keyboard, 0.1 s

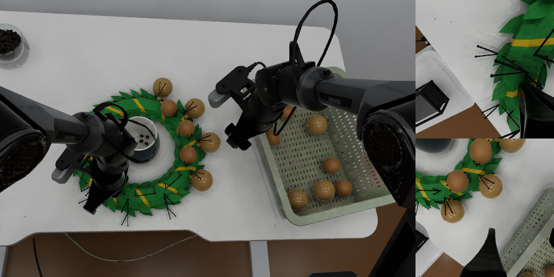R 164 705 342, -8 99 10, 70 -2 72, 68. L -100 806 240, 0 100 1, 45 -1 89, 0. Camera 850, 11 90 41, 99 -12 0

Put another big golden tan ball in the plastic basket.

R> a16 f9 s13 k1 q3 l1
